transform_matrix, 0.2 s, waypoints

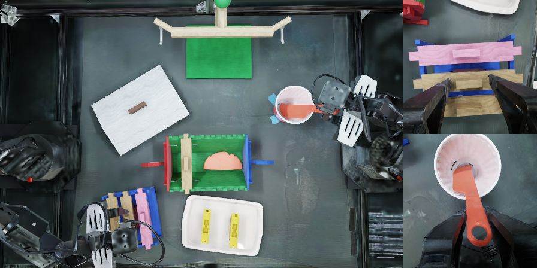R 113 -282 145, 19 36 -91, 93 -37 4, 21. L -168 207 110, 6 -42 -91, -99 -15 0, 49. Camera 5 0 900, 7 2 -100, -1 -100 -2
right matrix: 0.323 0.928 0.187 0.113 0.854 -0.371 0.365 -0.282 0.407 0.042 -0.912 0.145; gripper: 0.021
left matrix: 0.135 -0.989 0.059 -0.168 -0.896 -0.148 -0.418 0.207 0.423 0.003 -0.906 0.110; gripper: 0.049

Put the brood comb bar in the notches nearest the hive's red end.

right matrix: 0.321 0.929 0.186 0.113 0.855 -0.368 0.365 -0.282 0.408 0.042 -0.912 0.145; gripper: 0.000
left matrix: 0.132 -0.989 0.063 -0.167 -0.898 -0.146 -0.415 0.208 0.420 -0.002 -0.908 0.107
